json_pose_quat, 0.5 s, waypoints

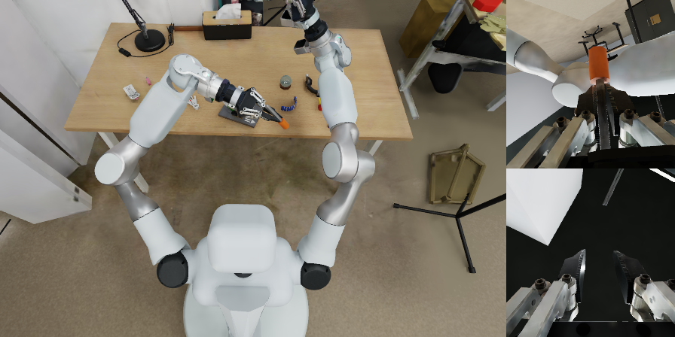R 608 -97 532, 11 58 81, -89 42 -18, 30. L 373 -98 254, -35 -90 -25, 85 -42 31, 8. Camera -131 -18 877, 48 -1 -88, 0 -100 1
{"right": {"position": [0.608, -0.097, 0.532], "rotation": [0.816, -0.230, 0.205, 0.489], "gripper": 0.030}, "left": {"position": [0.373, -0.098, 0.254], "rotation": [0.423, 0.717, 0.333, -0.442], "gripper": 0.008}}

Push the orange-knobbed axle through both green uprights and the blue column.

{"right": {"position": [0.607, -0.013, 0.411], "rotation": [0.776, -0.480, 0.220, 0.345]}, "left": {"position": [0.520, -0.042, 0.224], "rotation": [0.486, 0.735, 0.441, -0.172], "gripper": 0.000}}
